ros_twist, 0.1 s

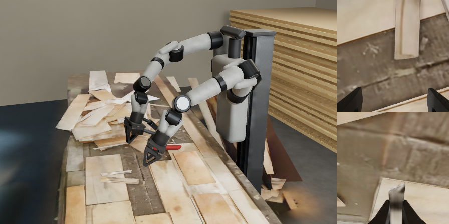R 534 90 68, 35 3 -94, -9 100 0, 10. L 539 371 107, 45 -22 -87, -43 -90 0, 53. Camera 919 1637 781, -32 -88 -34, -94 34 0

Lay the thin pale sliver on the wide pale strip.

right_twist: {linear: {x: 0.021, y: 0.022, z: -0.054}, angular: {x: 0.02, y: -0.02, z: 0.16}}
right_gripper: {position: 0.000}
left_twist: {linear: {x: 0.000, y: 0.000, z: 0.000}, angular: {x: 0.00, y: 0.00, z: 0.00}}
left_gripper: {position: 0.054}
